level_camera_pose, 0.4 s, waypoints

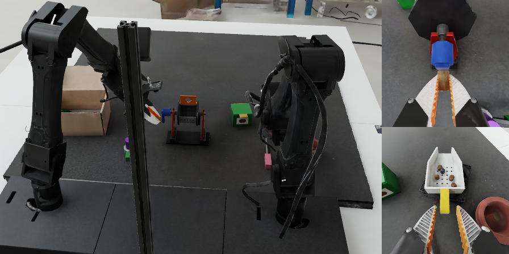R 262 761 1029, 31 67 68, 91 0 -42, 31. L -100 742 1068, 67 74 -4, -7 1 -100, 15. Camera 813, 0 59 81, 100 0 0
R565690507531567568591500458031 L475686517567574496493501400015

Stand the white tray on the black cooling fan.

R564680508520574564598491480032 L475686517567574496493501400000
